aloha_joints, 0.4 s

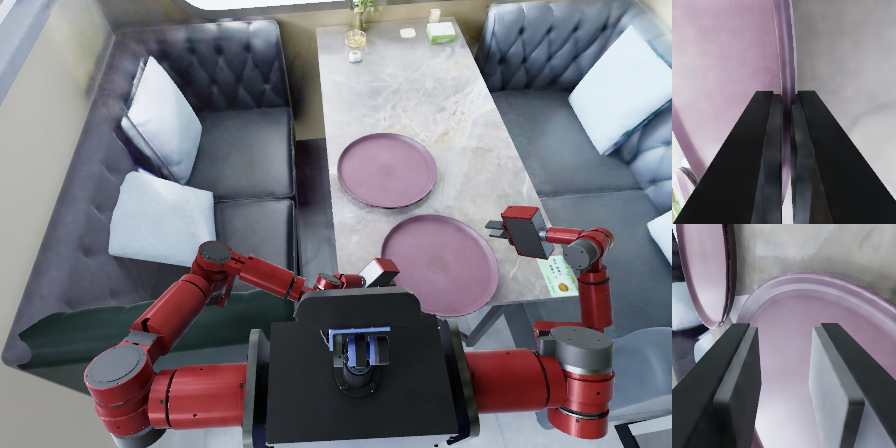R joints 133 -59 83 101 63 -89 -112, 455 -437 406, 56 55 -63, -40 -48 -78, 20. L joints -153 -107 -156 -84 -23 49 22, 330 -124 341, 31 -61 -73, -32 66 -68, 3. Camera -151 31 1366, 56 -1 -83, -5 -100 -2
[-2.671, -1.860, -2.722, -1.472, -0.409, 0.858, 0.392, 0.04, 2.313, -1.031, 1.440, 1.760, 1.104, -1.554, -1.949, 0.26]

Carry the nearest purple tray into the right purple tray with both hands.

[-2.643, -1.915, -2.723, -1.411, -0.387, 0.880, 0.348, 0.00, 2.254, -0.996, 1.484, 1.836, 1.124, -1.578, -1.928, 0.26]
